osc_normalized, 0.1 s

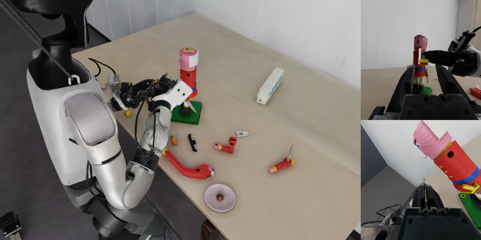R 266 35 163, 57 81 13, 60 -30 -74, 3. L 234 56 137, 82 -37 44, -43 -90 3, 42. Camera -66 -547 624, 40 61 -69, 83 -56 0

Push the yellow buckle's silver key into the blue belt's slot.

[0.000, 0.000, 0.000, 0.000, 0.000, 0.000, 1.00, 0.013, -0.007, 0.007, 0.000, 0.000, 0.000, -0.04]
